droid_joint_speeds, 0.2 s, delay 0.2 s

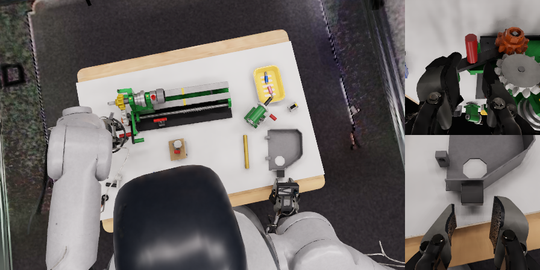R joints -134 -46 60 -100 -32 33 -44, 137 -326 31, 85 -17 -51, -20 -98 0, 37. L joints -23 -107 104 -89 168 16 -30, 394 174 104, 2 -24 -97, 100 -2 2, 20. Camera 155 -49 1361, 14 -3 -99, -20 -98 0

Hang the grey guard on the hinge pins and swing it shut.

[0.08, -0.01, -0.01, 0.05, 0.00, -0.02, 0.04, 0.69, 0.00, 0.00, 0.00, 0.00, 0.00, 0.00, 0.00, 0.83]
